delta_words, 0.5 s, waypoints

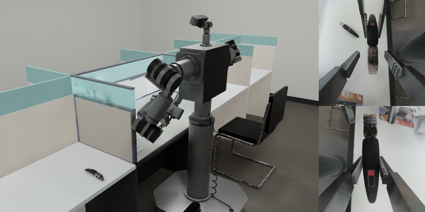R 39 797 1808, -47 83 -30, -79 -24 57, 24. L 9 774 1755, 15 81 57, 81 24 -54, 45. Camera 906, 0 34 94, 100 0 0

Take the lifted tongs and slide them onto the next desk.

R left 2 up 9 near 4 cw 1 close 11 L right 0 open 1
